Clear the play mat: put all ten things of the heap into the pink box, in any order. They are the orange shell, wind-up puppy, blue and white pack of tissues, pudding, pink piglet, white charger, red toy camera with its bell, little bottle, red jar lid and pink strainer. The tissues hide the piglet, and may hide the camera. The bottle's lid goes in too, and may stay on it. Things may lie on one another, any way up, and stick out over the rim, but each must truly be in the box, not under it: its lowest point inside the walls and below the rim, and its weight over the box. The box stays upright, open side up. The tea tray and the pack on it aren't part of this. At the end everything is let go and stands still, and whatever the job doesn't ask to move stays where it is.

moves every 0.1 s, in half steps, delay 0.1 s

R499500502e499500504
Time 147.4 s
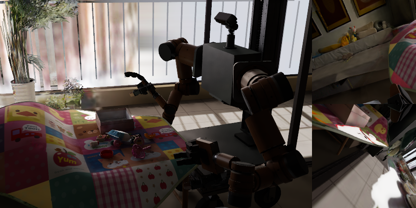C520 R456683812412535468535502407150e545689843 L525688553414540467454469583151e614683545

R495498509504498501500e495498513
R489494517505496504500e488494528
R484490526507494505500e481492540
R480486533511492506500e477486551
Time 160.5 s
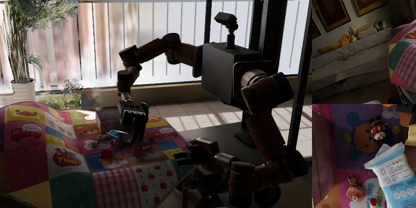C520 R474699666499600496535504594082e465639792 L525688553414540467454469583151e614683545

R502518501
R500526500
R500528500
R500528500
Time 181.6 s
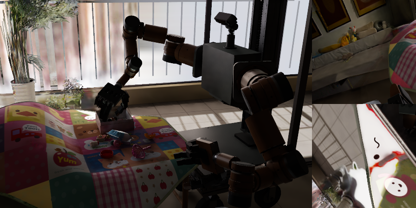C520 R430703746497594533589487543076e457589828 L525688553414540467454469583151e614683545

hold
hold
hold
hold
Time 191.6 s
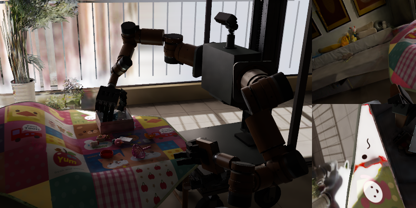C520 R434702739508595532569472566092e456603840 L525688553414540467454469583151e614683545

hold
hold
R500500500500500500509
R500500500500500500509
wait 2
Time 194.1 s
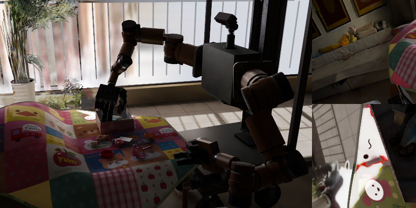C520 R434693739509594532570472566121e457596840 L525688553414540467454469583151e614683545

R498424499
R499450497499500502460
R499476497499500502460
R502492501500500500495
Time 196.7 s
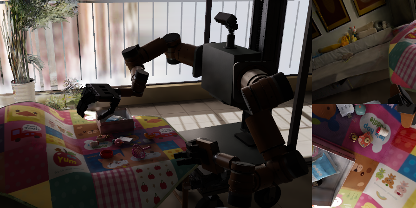C520 R416679673472596491596527494076e473639780 L525688553414540467454469583151e614683545

R529604555510538478500e555554465
R533590550511530481500e546542474
R530568541510522484500e537528481
R521540525506512489500e521516488
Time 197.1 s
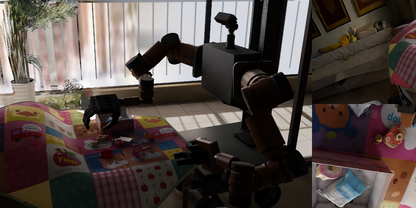C520 R422695682483599503596517476076e481647775 L525688553414540467454469583151e614683545

R508516507501504496500e508506495
hold
hold
hold
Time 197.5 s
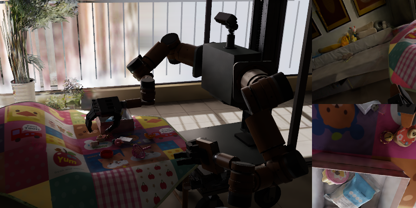C520 R423698683485599504595515474076e483649774 L525688553414540467454469583151e614683545

hold
R500512500
R500524500
R500528500
R500528500
R502526501
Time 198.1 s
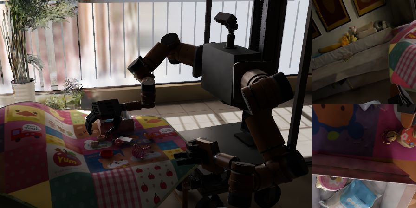C520 R422703683485599503595516474076e485650773 L525688553414540467454469583151e614683545

R502524501
R500520500
R500516500
R500516500
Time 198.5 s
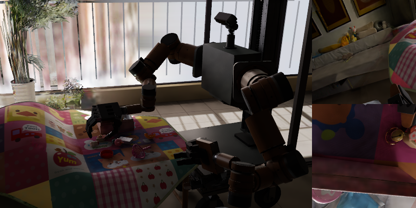C520 R422707683485599504595516474076e487652772 L525688553414540467454469583151e614683545

R500510500
R502504501500500500476
R500502500500500500476
R500502500500500500474
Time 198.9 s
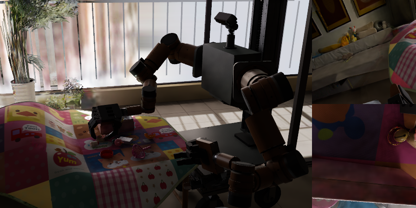C520 R423708683485599504595516474050e488652772 L525688553414540467454469583151e614683545

R500502500500500500475
R500500500500500500494
hold
hold
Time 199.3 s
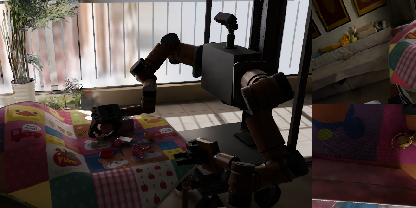C520 R423708683485599504595516474027e487652772 L525688553414540467454469583151e614683545

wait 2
R500470500
R500440500
R498460499
R498490499
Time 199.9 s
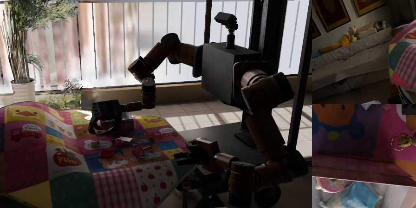C520 R423701683485599504595516474027e485650774 L525688553414540467454469583151e614683545

hold
hold
R494494500499500502500e497500503
R474480501493496508500e483500517
R450462503484490514500e463500538
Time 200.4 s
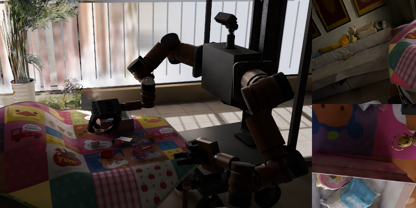C520 R420699683482598500595517475027e481650777 L525688553414540467454469583151e614683545

R435448510480484520500e447498558
R434438517479478524500e439494574
R446438525479472522500e436488590
R466448536482466519500e435482604
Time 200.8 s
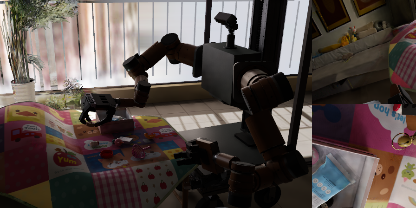C520 R408686685469593479595529487027e471648791 L525688553414540467454469583151e614683545

R489462547488460515500e440474614
R511480559493458508500e448466620
R530498570497458501500e459460619
R548512579504460495500e471456615
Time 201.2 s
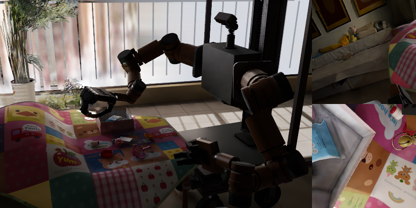C520 R413681698476589461592533520027e459640817 L525688553414540467454469583151e614683545

R556522586507466492500e481454606
R557526584507472488500e491456590
R554526575507476486500e497460573
R542520560508484490500e501468556
